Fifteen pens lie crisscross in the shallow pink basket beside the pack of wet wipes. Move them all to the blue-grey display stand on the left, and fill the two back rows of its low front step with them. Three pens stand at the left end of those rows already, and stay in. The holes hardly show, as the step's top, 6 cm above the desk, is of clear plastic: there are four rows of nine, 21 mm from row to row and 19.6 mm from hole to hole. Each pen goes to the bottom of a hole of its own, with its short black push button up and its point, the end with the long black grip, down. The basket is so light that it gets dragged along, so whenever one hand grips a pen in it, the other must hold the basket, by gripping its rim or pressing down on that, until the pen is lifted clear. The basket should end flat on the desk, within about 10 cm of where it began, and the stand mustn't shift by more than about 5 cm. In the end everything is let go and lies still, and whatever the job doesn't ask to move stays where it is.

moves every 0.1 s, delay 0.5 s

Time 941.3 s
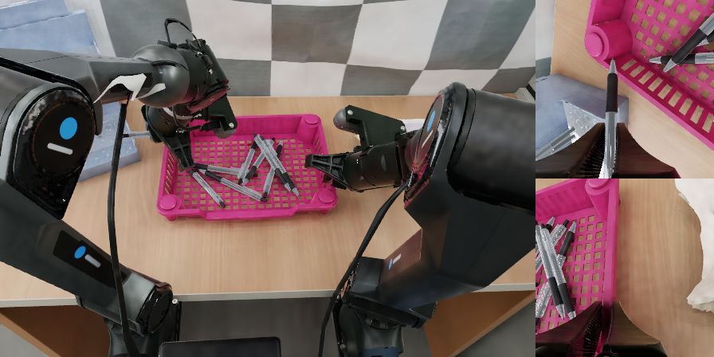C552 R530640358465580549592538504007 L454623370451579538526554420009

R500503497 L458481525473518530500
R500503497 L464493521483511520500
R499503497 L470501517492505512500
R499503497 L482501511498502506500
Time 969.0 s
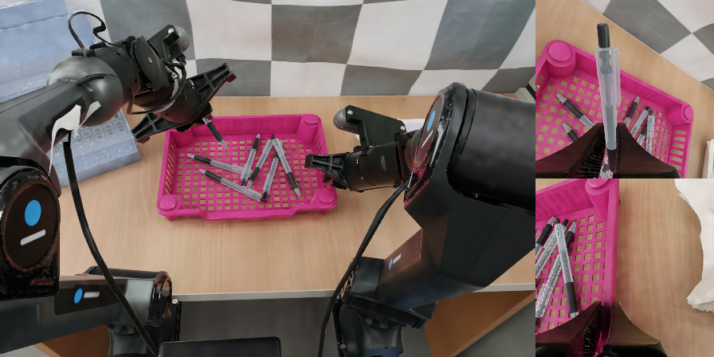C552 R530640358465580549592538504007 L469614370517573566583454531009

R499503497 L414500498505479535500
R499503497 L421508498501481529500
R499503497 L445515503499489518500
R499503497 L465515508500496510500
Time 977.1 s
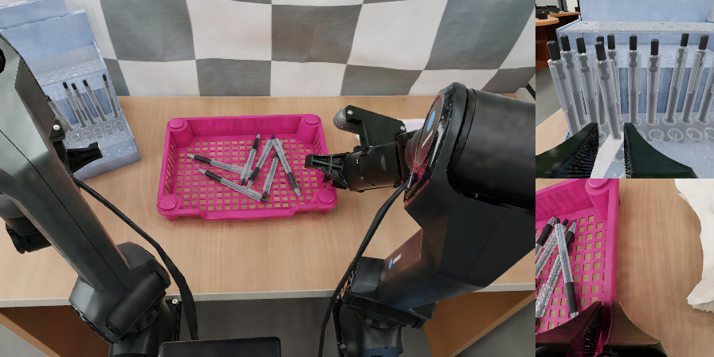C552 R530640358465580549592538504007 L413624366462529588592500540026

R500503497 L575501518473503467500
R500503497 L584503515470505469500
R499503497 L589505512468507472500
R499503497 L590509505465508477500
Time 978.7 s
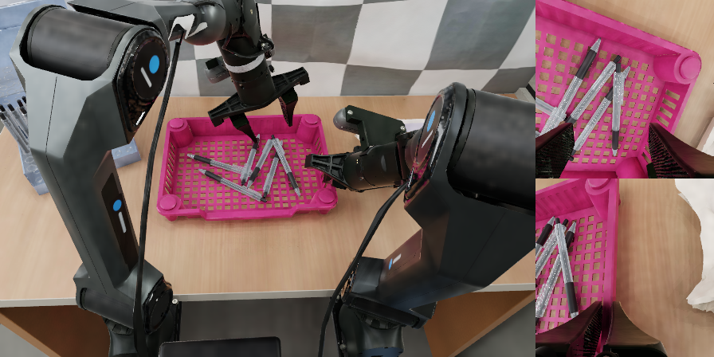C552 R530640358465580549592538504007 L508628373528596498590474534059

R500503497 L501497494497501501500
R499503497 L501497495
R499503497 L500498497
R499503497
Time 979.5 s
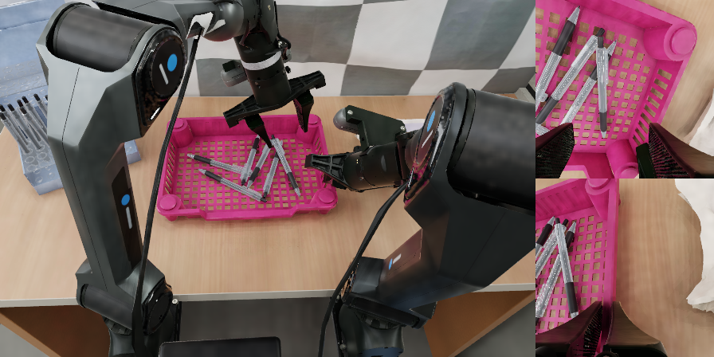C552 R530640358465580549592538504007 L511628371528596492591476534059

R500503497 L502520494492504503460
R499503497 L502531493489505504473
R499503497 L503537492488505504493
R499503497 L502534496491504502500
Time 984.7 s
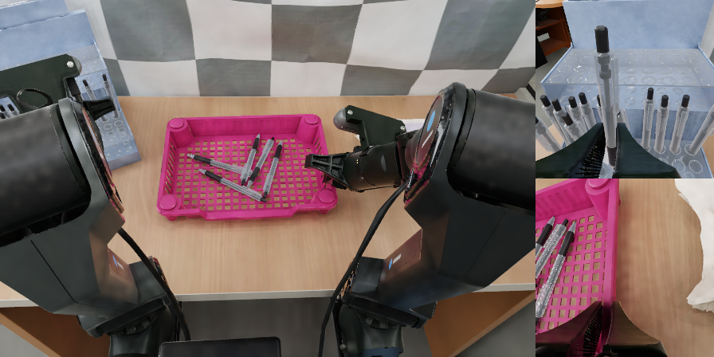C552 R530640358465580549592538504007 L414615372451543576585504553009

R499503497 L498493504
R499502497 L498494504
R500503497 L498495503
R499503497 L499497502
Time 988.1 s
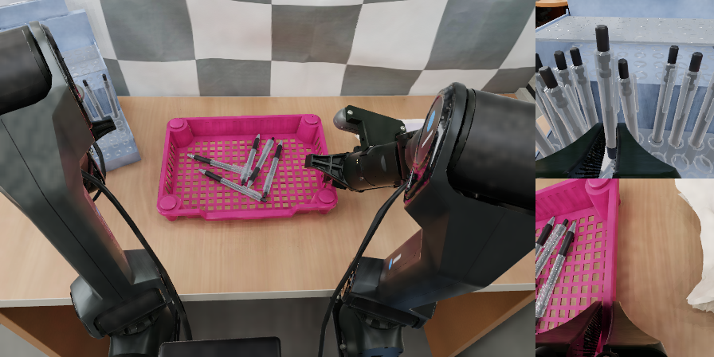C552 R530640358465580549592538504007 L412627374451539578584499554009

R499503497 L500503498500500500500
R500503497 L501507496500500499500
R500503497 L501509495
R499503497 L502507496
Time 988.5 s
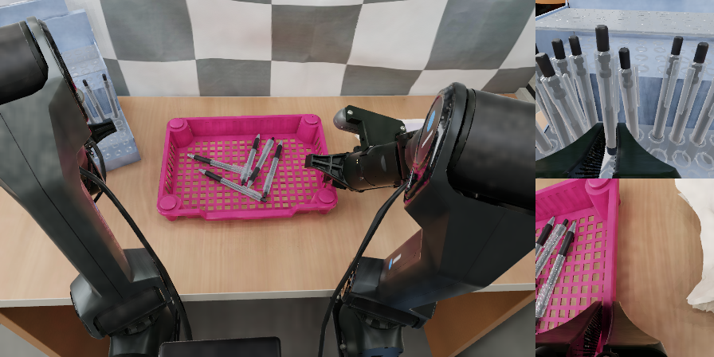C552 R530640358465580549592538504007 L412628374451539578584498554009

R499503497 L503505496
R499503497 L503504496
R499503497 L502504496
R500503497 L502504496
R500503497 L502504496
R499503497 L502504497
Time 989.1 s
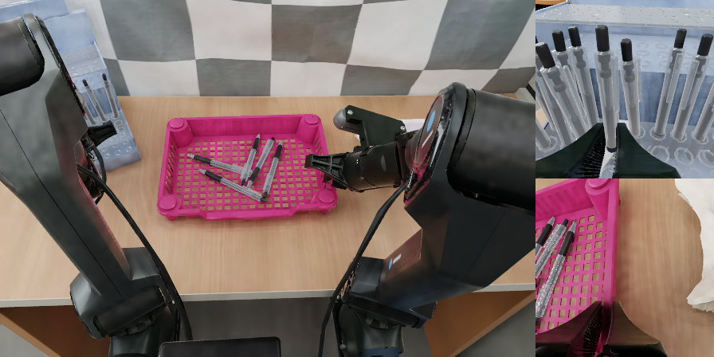C552 R530640358465580549592538504007 L412629374451538578584498554009

R499503497 L502503498
R499503497 L501502499
R499503497
R499503497
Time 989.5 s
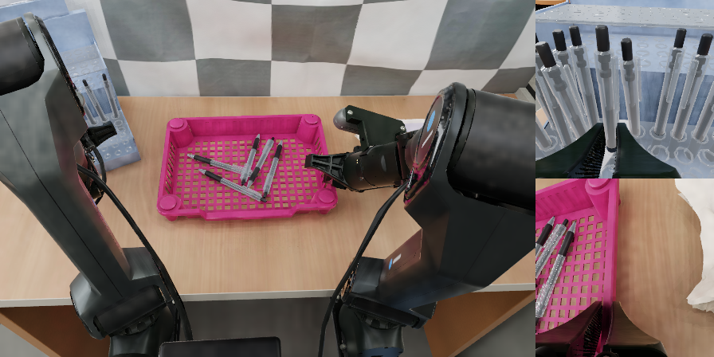C552 R530640358465580549592538504007 L412629374451539578584498553009

R499503497 L500501499500500499505
R499503497 L500501499500500499505
R499503497
R500503497
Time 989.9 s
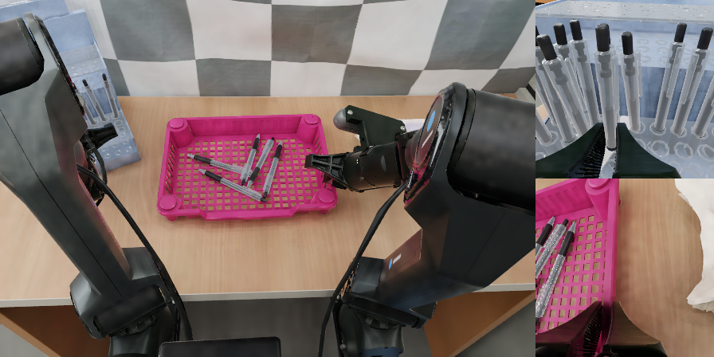C552 R530640358465580549592538504007 L412630373451539578584497554009

R500503497
R499503497
R499503497 L506496492
R500503497 L512492484
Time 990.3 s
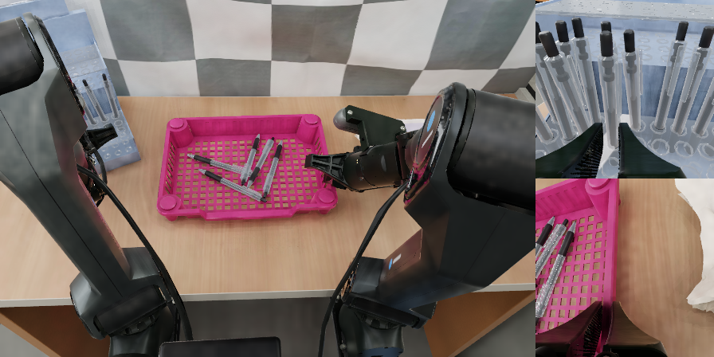C552 R530640358465580549592538504007 L412630373452539578584497554013

R499503497 L535487484498506497514
R499503497 L554483489496512495514
R500503497 L573486497493519491536
R500503497 L582491501490523488530
R499503497 L588496502487525486519
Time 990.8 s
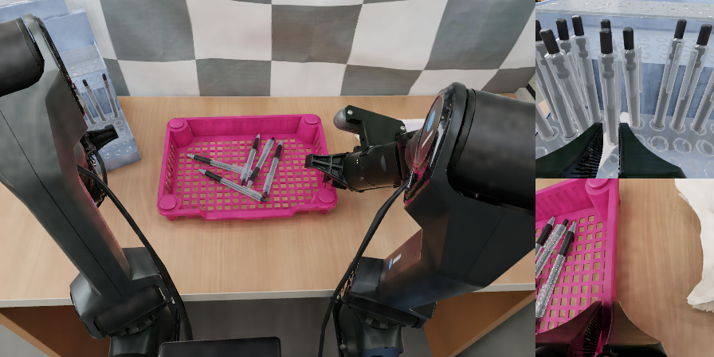C552 R530640358465580549592538504007 L413629371452539578584497553013

R499503497 L589495503485526485505
R499503497 L590493501482527486500
R499503497 L591492498480529487500
R499503497 L590492492479528490500
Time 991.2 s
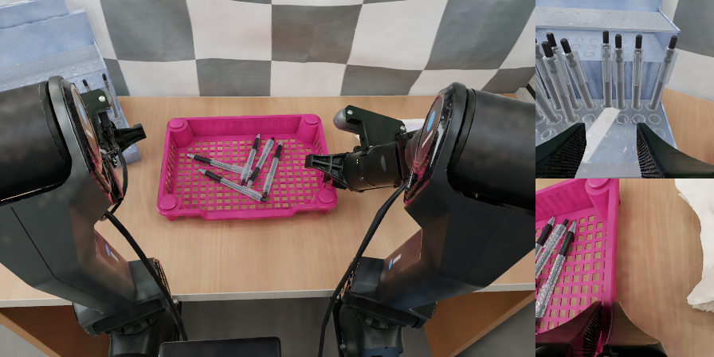C552 R530640358465580549592538504007 L435624369471547584593493536055

R499503497 L587491487479527491500
R500503497 L568494486482521494500
R500503497 L551496486486517496500
R499503497 L530497490491510498500
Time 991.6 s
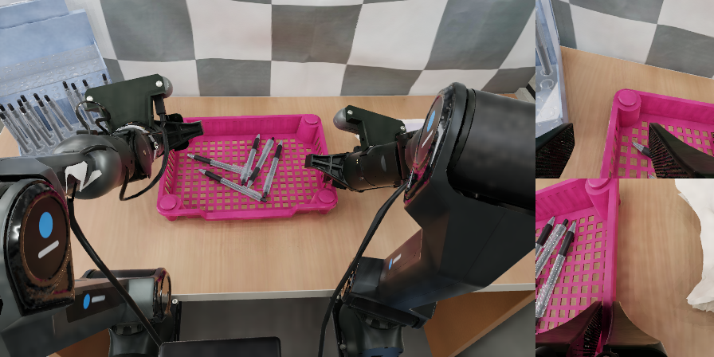C552 R530640358465580549592538504007 L464624370505565576598482509059

R499503497 L516497495496506499500
R500503497 L508497498499503499500
R499503497 L505497500
R499503497 L505496500
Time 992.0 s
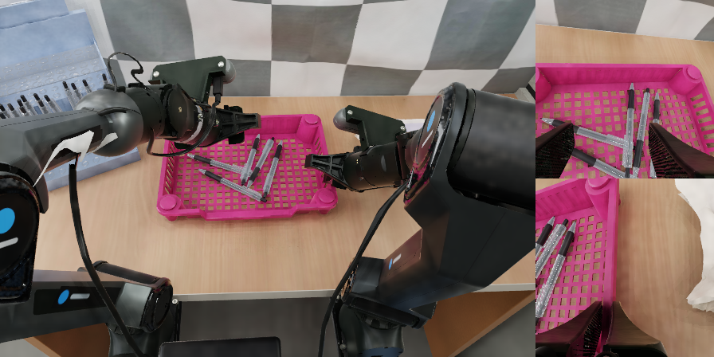C552 R530640358465580549592538504007 L488622367528577557596474488059

R499503497 L504497500
R499503497 L504497500
R499503497 L503498500
R500503497
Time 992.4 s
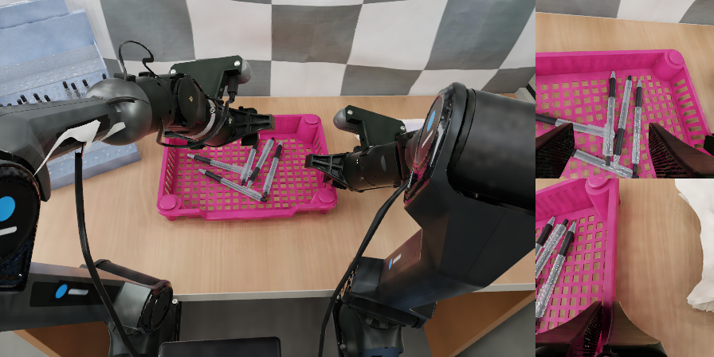C552 R530640358465580549592538504007 L491622366530579554595473485059

R500503497
R499503497
R499503497
R500503497 L493502506501497502460
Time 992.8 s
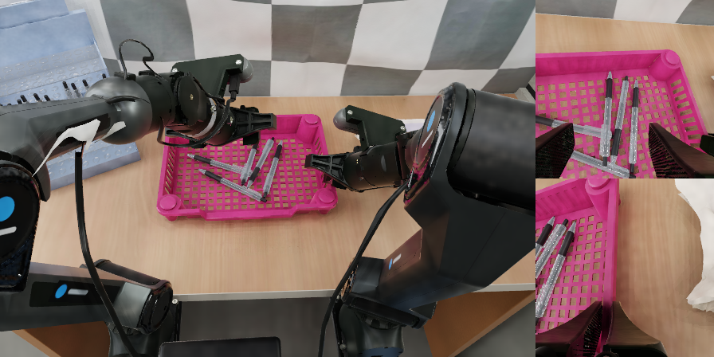C552 R530640358465580549592538504007 L492621366531578553595473484059

R499503497 L486504511502494505460
R499503497 L479505521505490507472
R500503497 L475504530509488508492
R499503497 L480501533512490506500
R499503497 L486499533513492504500
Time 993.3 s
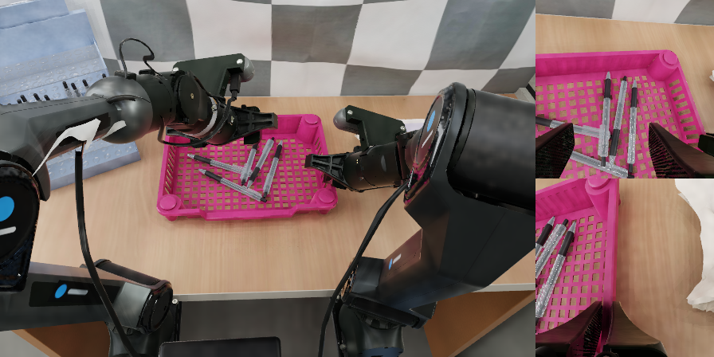C552 R530640358465580549592538504007 L492621366532579553595473484045

R499503497 L496499528511496500500
R499503497 L504501524510499497500
R500503497 L513504517506504495500
R500503497 L518508511504506493500
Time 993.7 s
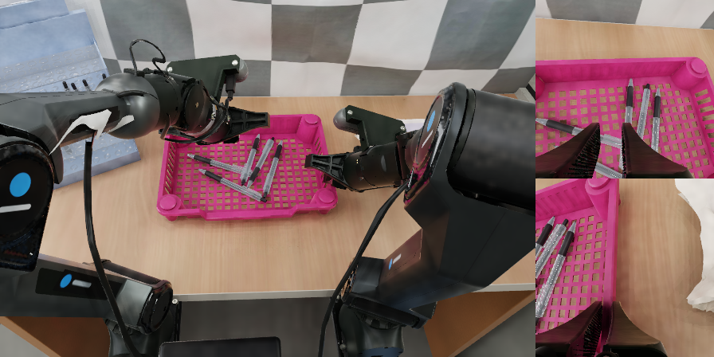C552 R530640358465580549592538504007 L485624372518579559598482493017

R499503497 L522513503499508493500
R499503497 L523519496497508492500
R499502497 L515514494495507494500
R499503497 L515521489492508496500
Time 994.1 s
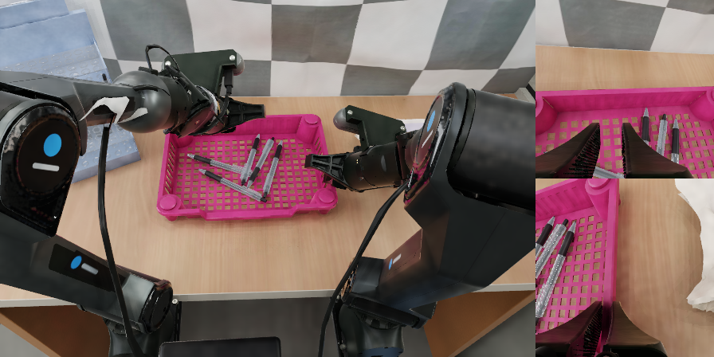C552 R530640358465580549592538504007 L485625380516572567598483494017

R499503497 L516528485489508498500
R500503497 L513530486489506499500
R500503497 L509526489492504500500
R499503497 L506520493495502499500
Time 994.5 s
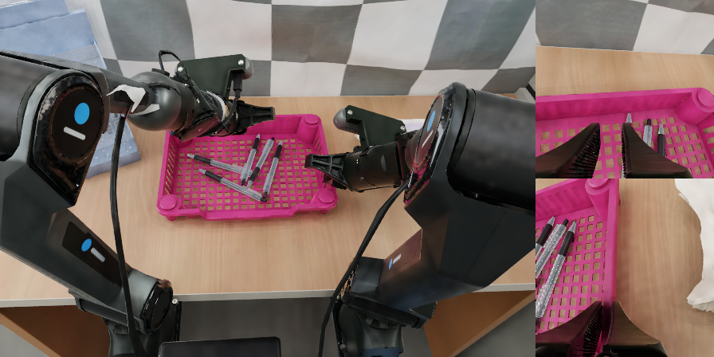C552 R530640358465580549592538504007 L491630381525572565596476488017

R499503497 L505517495497502499500
R499503497 L505514496
R499503497 L504513496
R499503497 L503511495
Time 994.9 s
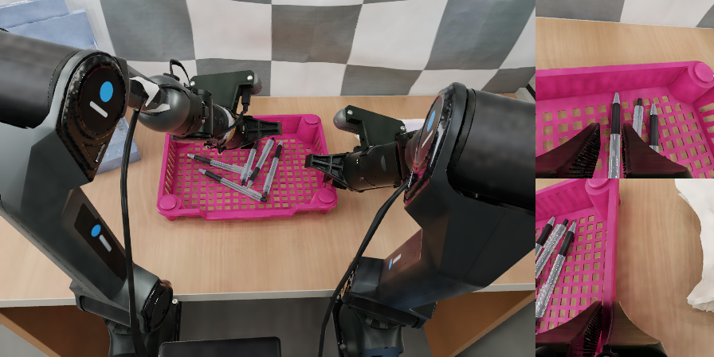C552 R530640358465580549592538504007 L495638378530577556596475484017

R500503497 L502509495
R499503497 L502505495
R499503497 L502503496
R500503497 L502502496
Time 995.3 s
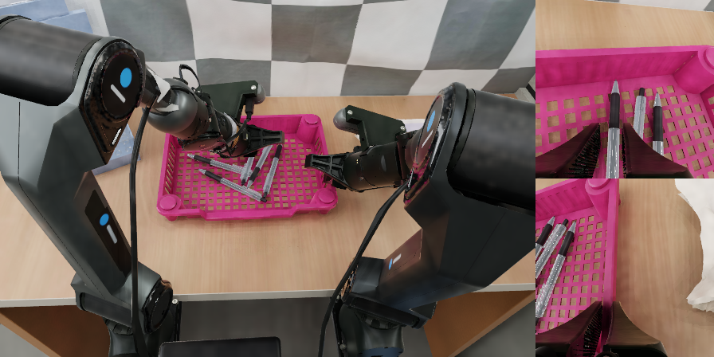C552 R530640358465580549592538504007 L496643378530579554595474484017

R499503497 L502502496
R499503497 L501502496
R500503497 L501501496
R499503497 L500501498
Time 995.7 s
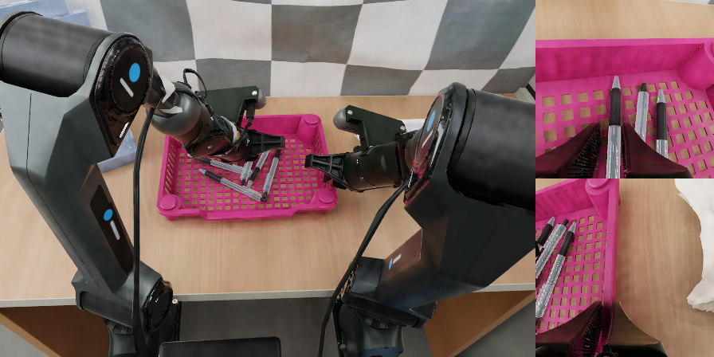C552 R530640358465580549592538504007 L496644378530579554595474484017

R499503497
R500503497
R499503497
R499503497
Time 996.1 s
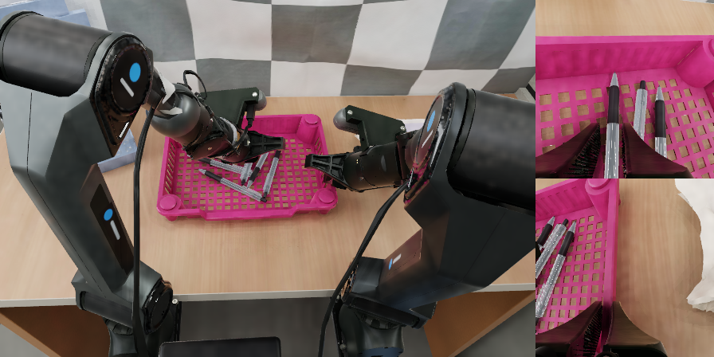C552 R530640358465580549592538504007 L496645377531579553595474484017

R500503497 L499500500500500499490
R500503497 L500500500500500499490
R499503497
R499503497
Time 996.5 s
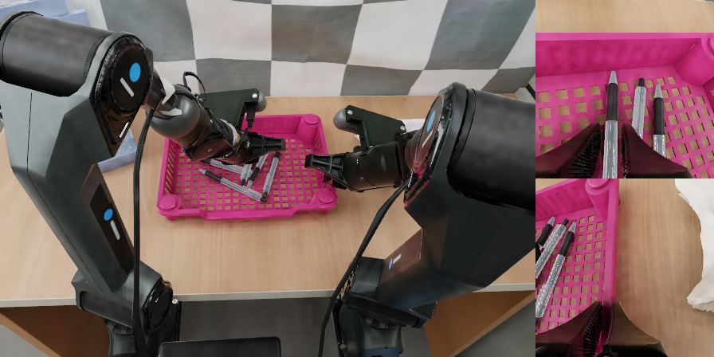C552 R530640358465580549592538504007 L496645377531579553595473484017

R500503497
R499503497
R499503497 L499493501502499502500
R499503497 L499486501504499504500
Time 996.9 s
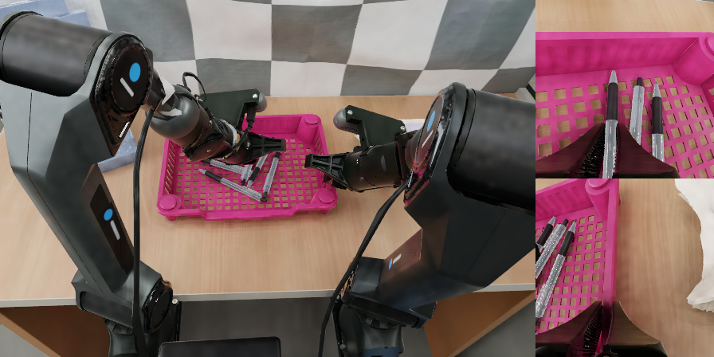C552 R530640358465580549592538504007 L497645377532578553595473483009

R500503497 L498480501504499506500
R500503497 L498475500504499506500
R499503497 L499473501503499505500
R499503497 L500471502502499504500
R500502497 L499469502501501503500
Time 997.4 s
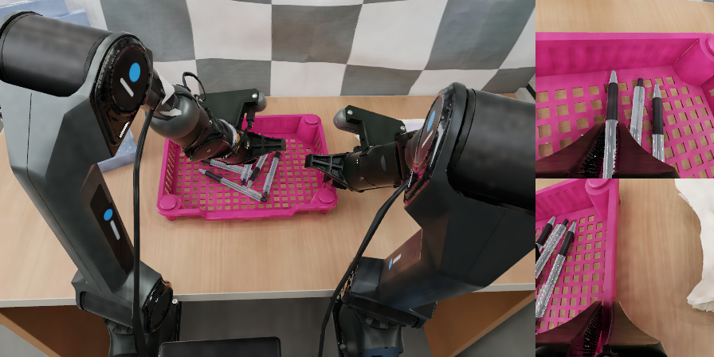C552 R530640358465580549592538504007 L496644377531578554595474483009

R499503497 L498468502499502502500
R499503497 L488467500503513513500
R499502497 L477466498507523524500
R499503497 L464468498510530536500
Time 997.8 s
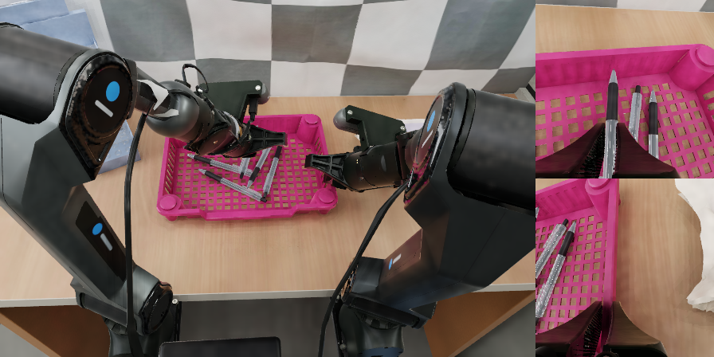C552 R530640358465580549592538504007 L496637377526578557597480484009

R499503497 L456470498510533542500
R499503497 L449473498507533546500
R500503497 L445476498505532548500
R500503497 L442479498500531550500
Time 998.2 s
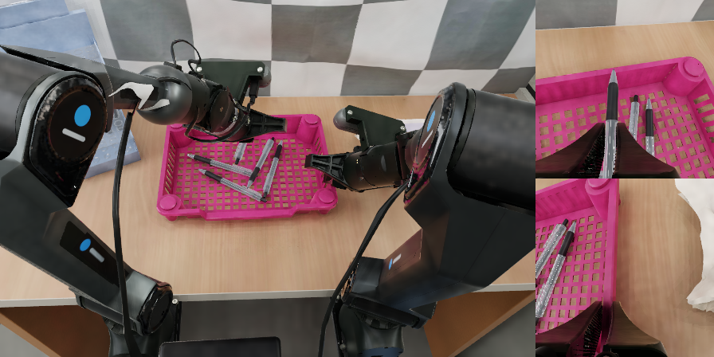C552 R530640358465580549592538504007 L492628377522579557596492474009

R499503497 L439482498496529551500
R499503497 L436484497490526551500
R499503497 L434486496486524550500
R499503497 L434487495481523549500
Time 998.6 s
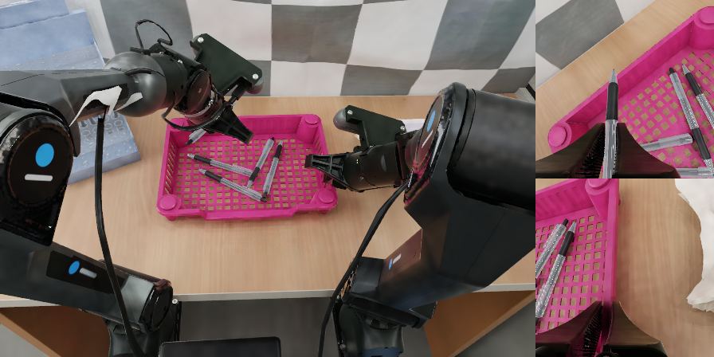C552 R530640358465580549592538504007 L477621376505581558572537442009

R500503497 L434489495477521548500
R500503497 L435489494472519547500
R499503497 L436488494468518546500
R499503497 L438490497468515541500
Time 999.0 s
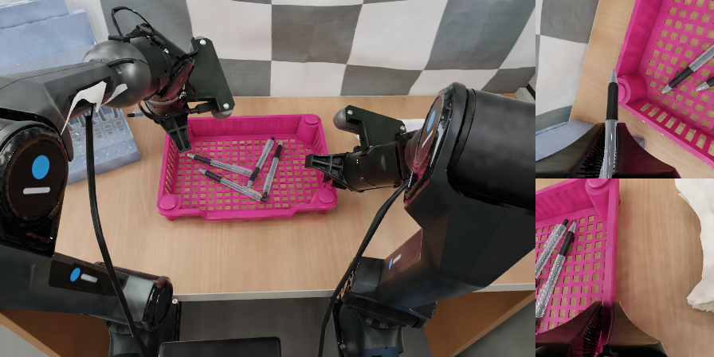C552 R530640358465580549592538504007 L458617375477581554522558422009

R500503497 L439492499469512537500
R499503497 L452500504479507524500
R499503497 L464505508489503513500
R500503497 L479504507496501506500
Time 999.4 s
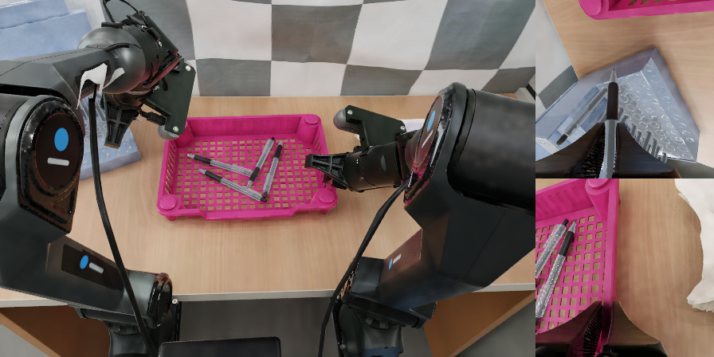C552 R530640358465580549592538504007 L437615374449575541476534409009

R500503497 L491500506
R499503497 L497496504
R499503497 L498496502
R499503497 L498496502
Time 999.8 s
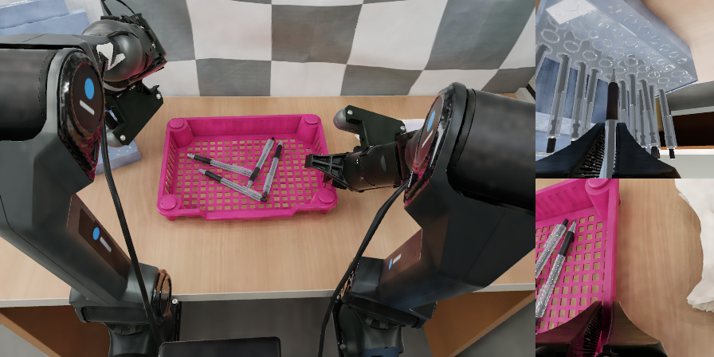C552 R530640358465580549592538504007 L421617374431567528461499408009

R499503497 L499496502
R499503497 L499496501
R500503497 L499497500
R499503497 L499499499
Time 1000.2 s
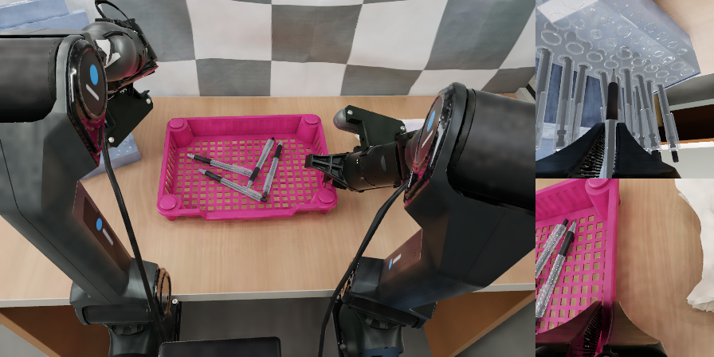C552 R530640358465580549592538504007 L418617375430566528461498408009

R499503497
R500502497
R500503497
R499503497
R499503497
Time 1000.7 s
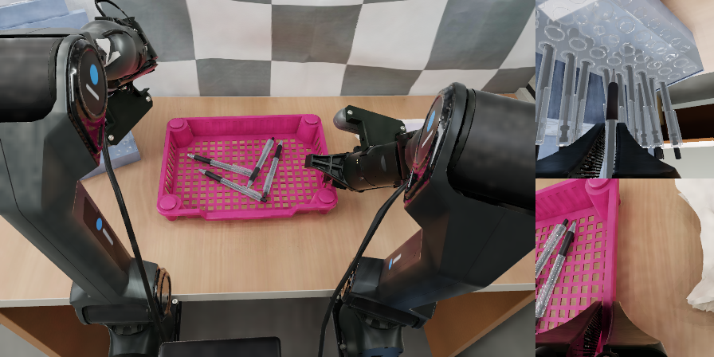C552 R530640358465580549592538504007 L418617375430565529461498408009

R499503497
R500503497
R499503497 L503501501498499499500
R499503497 L506502502497499499500
R499503497 L506502501497499499500
R499503497 L505503499498499498500
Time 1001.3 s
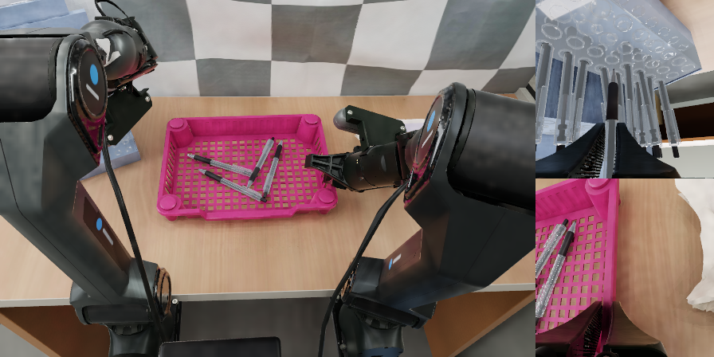C552 R530640358465580549592538504007 L418617375430565528461498408009

R499503497 L503504499
R500503497 L502506499
R500503497 L502508499
R499503497 L502510499
R499503497 L502510498
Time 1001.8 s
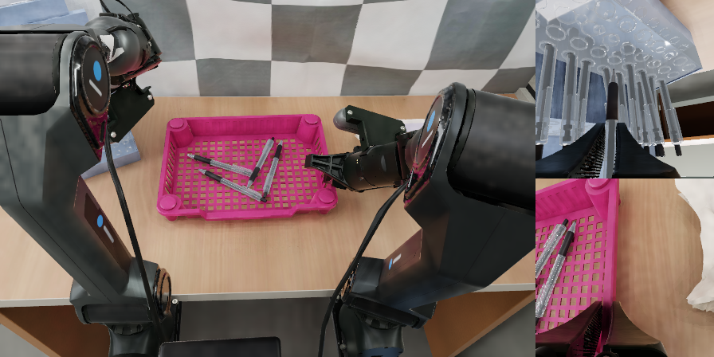C552 R530640358465580549592538504007 L419617376429565526462496408009

R499503497 L502511498
R499503497 L501512499
R500503497 L501514500
R499503497 L501514500501501498500
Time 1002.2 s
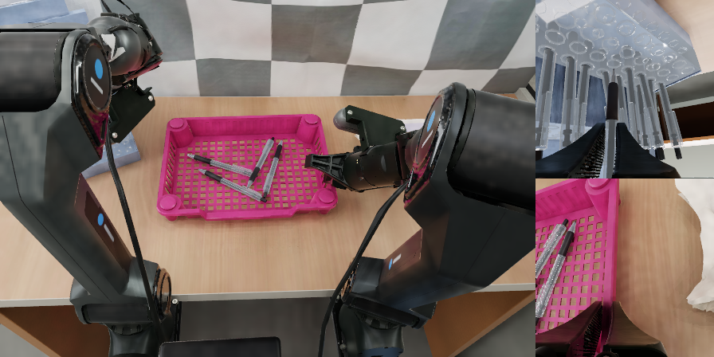C552 R530640358465580549592538504007 L419618375429566525463495407009

R499503497 L501514499
R499503497 L501514499501501497500
R500503497 L500514499501501497500
R500503497 L500514498500501497500
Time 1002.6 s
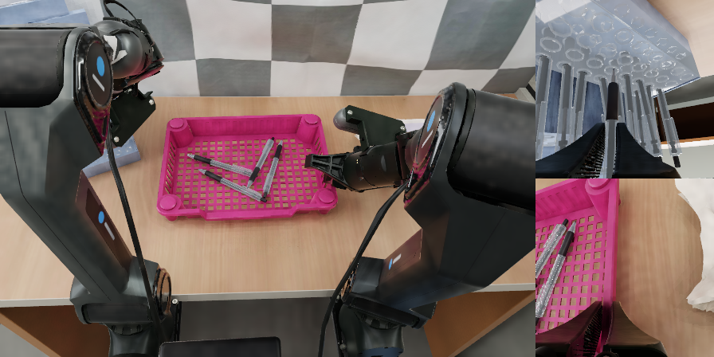C552 R530640358465580549592538504007 L419620375429566525463495407009

R499503497 L501512498
R499503497 L501512498500500497500
R500502497 L501513498501500497500
R499503497 L501515498501500496500
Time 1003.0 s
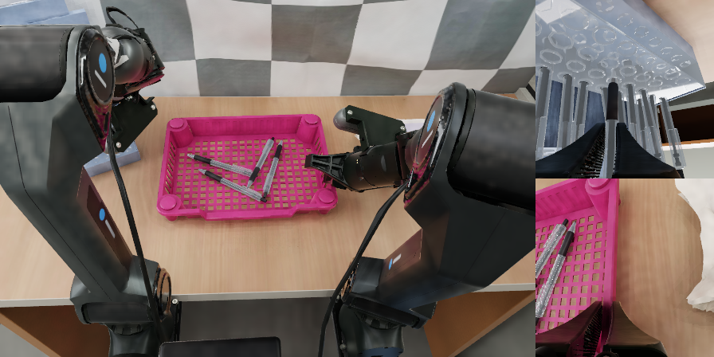C552 R530640358465580549592538504007 L419623375430566526463496407009

R499503497 L501515498501501496500
R499503497 L501515498501501496500
R500503497 L501514498501501496500
R500503497 L501514498501500496500
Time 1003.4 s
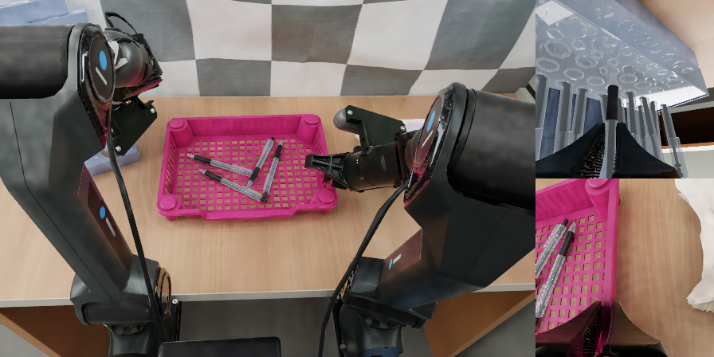C552 R530640358465580549592538504007 L418625375430567526463497407009

R499503497 L501514499501500497500
R499502497 L501512499
R500503497 L501509498
R499503497 L501506498
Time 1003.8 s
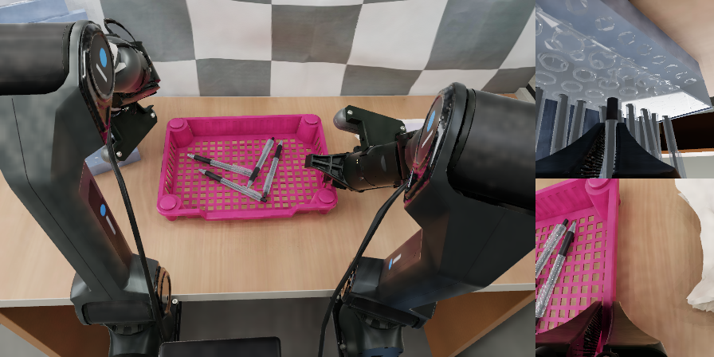C552 R530640358465580549592538504007 L418628375432568527462499407009

R499502497 L501505498
R499502497 L502505498
R500503497 L502505498
R499503497 L501504498
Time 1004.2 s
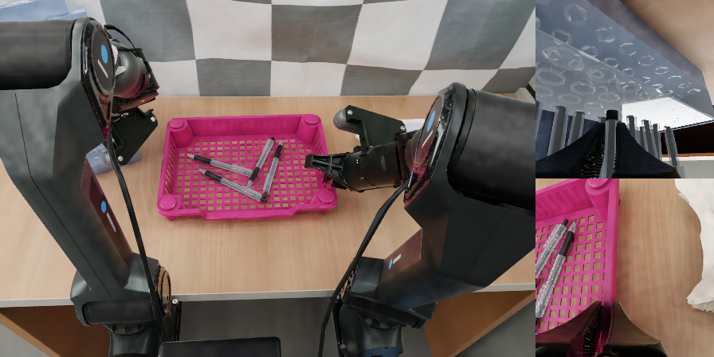C552 R530640358465580549592538504007 L418631375433569527463501407009

R499503497 L501502499
R500502497 L501502499
R500503497
R499503497
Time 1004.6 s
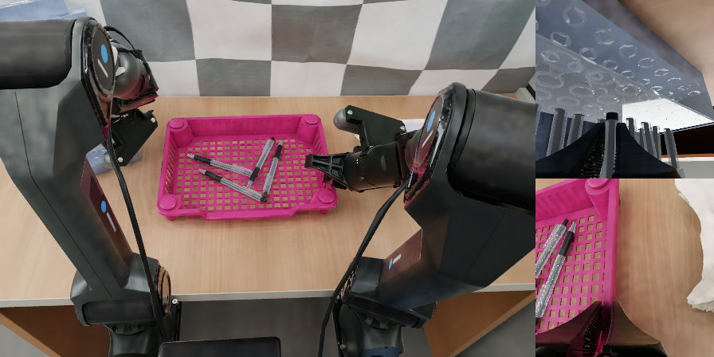C552 R530640358465580549592538504007 L418631375433569527463501407009

R499503497 L500501499499500499505
R499503497 L500500499499500499505
R499503497
R499503497
